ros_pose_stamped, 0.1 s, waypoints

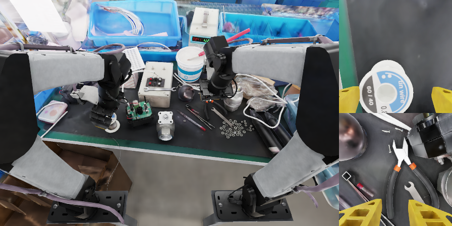R 347 -153 82, 33 0 -94, 6 -100 3, 26. L 283 216 68, 12 32 -94, 97 -23 5, 73. Camera -76 0 566, 59 0 -81, -1 -100 0
right_pose: {position: {x: 0.3471, y: -0.1531, z: 0.0817}, orientation: {x: 0.985, y: 0.032, z: 0.170, w: 0.008}}
right_gripper: {position: 0.0257}
left_pose: {position: {x: 0.2832, y: 0.2161, z: 0.0681}, orientation: {x: -0.770, y: -0.613, z: -0.150, w: 0.088}}
left_gripper: {position: 0.0734}

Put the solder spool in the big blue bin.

right_pose: {position: {x: 0.3371, y: -0.1490, z: 0.0757}, orientation: {x: 0.987, y: 0.011, z: 0.162, w: -0.001}}
left_pose: {position: {x: 0.2711, y: 0.2183, z: 0.0486}, orientation: {x: -0.773, y: -0.611, z: -0.133, w: 0.109}}
left_gripper: {position: 0.0738}
